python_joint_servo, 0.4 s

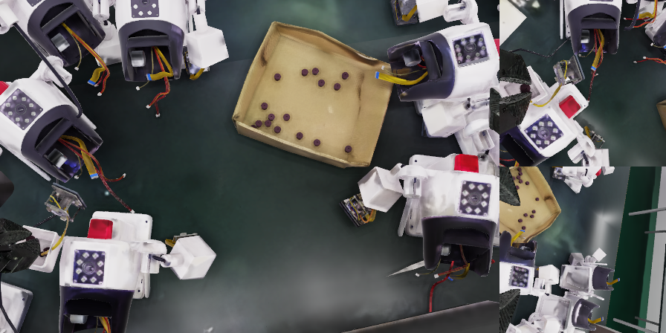R joints 19 -9 -26 -154 18 72 58, 378 -329 356, 78 22 -58, 28 -96 1, 95. L joints -35 99 -57 -136 63 51 -11, 279 339 239, 17 -21 -96, -78 -63 0, 11. Camera 169 44 996, 21 -4 -98, -16 -99 0
right.servo_j([0.329, -0.150, -0.459, -2.694, 0.307, 1.263, 1.016])
right.gripper.move(0.095)
left.servo_j([-0.609, 1.722, -0.990, -2.376, 1.106, 0.884, -0.194])
left.gripper.move(0.011)

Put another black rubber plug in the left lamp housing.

left.servo_j([-0.589, 1.692, -1.011, -2.352, 1.083, 0.869, -0.176])
left.gripper.move(0.007)
